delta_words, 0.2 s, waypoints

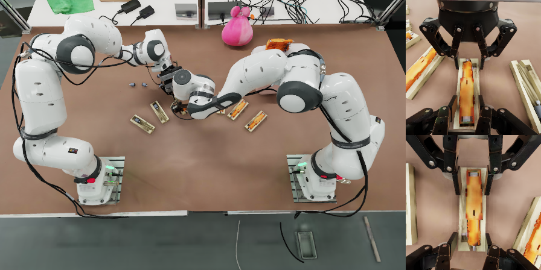R -96 1033 571, -6 99 13, 89 0 46, 46. L -140 1021 650, 29 79 -54, -89 0 -46, 36. Camera 1052, 0 93 38, 100 0 0

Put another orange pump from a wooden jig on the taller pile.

R right 0 tipaway 0 close 41 L right 1 down 6 tipaway 0 close 36
